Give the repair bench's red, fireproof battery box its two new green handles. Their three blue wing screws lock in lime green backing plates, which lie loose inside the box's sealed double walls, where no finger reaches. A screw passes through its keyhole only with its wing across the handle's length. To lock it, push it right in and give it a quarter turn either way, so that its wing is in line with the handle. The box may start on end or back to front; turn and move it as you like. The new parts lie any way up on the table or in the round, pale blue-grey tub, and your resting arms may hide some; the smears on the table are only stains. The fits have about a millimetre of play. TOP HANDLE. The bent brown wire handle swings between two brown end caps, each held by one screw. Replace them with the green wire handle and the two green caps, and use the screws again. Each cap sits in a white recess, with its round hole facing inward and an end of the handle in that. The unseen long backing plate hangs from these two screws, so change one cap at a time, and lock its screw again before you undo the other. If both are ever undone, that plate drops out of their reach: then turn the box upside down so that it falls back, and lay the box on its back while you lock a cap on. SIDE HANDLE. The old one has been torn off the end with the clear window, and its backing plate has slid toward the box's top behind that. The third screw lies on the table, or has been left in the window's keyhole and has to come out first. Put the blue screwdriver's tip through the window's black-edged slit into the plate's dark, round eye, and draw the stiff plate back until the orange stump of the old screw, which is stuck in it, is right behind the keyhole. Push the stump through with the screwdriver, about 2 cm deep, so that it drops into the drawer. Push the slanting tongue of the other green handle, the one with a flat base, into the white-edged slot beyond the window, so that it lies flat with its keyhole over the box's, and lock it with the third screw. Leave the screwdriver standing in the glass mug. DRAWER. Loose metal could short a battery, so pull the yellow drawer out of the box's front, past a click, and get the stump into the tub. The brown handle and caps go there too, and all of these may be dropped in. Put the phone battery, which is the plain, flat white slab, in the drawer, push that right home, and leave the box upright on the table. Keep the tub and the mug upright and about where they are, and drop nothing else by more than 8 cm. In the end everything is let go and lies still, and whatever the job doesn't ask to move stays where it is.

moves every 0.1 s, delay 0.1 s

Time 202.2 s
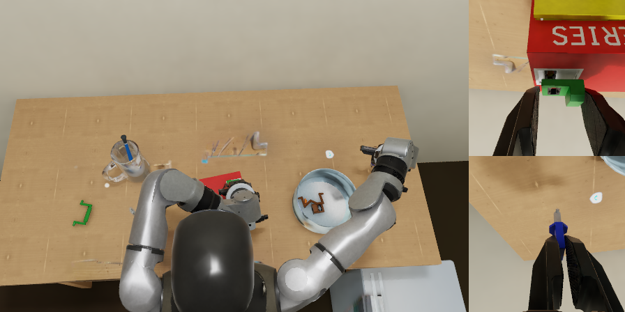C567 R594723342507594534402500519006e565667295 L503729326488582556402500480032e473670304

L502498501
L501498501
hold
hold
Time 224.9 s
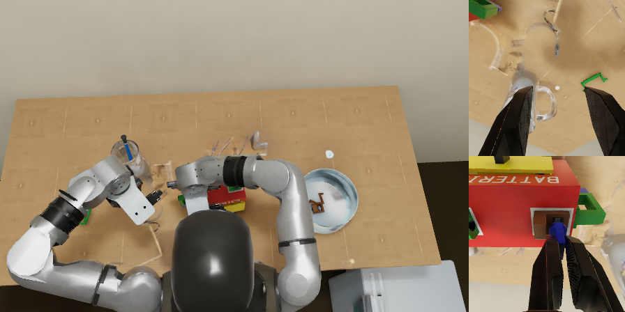C567 R481727322496599516403501476006e524665307 L443711311495600506426500433044e421661270

R499493502
R499493499
R500493497
R500492498
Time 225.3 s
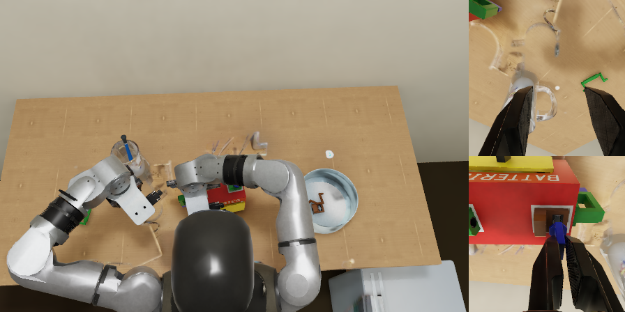C567 R481726322497599517403501476006e524665307 L443711311495600506426500433044e421661270

R500493499
R499493499
R499492500
R499489500
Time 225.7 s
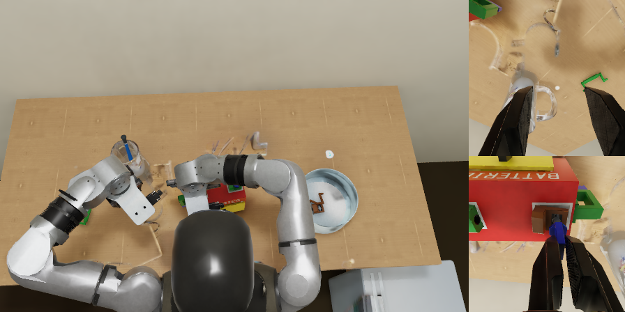C567 R482725322498598517403502476006e524663307 L443711311495600506426500433044e421661270

R497487500
R496490498
R496493498
R497495498
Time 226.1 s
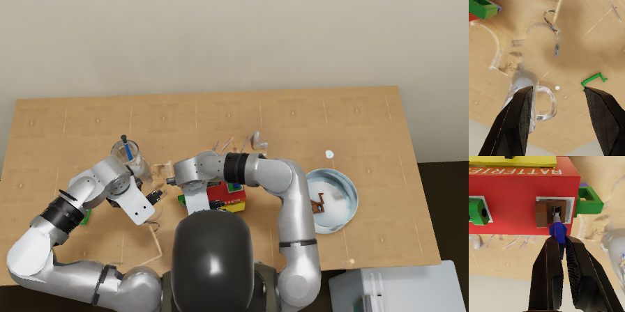C567 R482722323498598517403502476006e524662307 L443711311495600506426500433044e421661270

R497496498
R497496498
R496496498
R497497498
